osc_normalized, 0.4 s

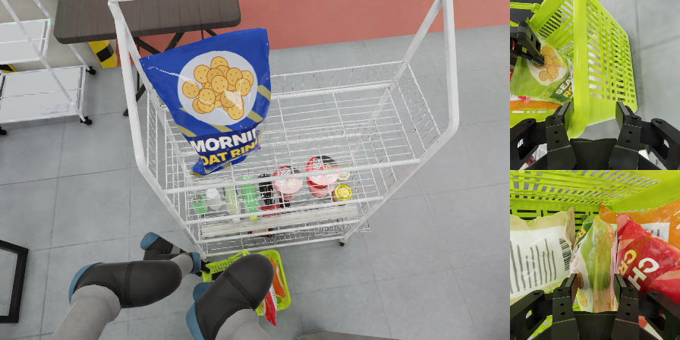R 280 19 183, 3 -51 -86, 4 -86 51, 42. L 384 191 162, -43 -63 -65, 0 72 -70, 50. Camera 152 1 1651, 42 -7 -91, -15 -99 1

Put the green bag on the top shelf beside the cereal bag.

[0.003, -0.008, -0.021, -0.016, 0.016, 0.003, 0.00, 0.000, 0.000, 0.000, 0.000, 0.000, 0.000, -0.18]
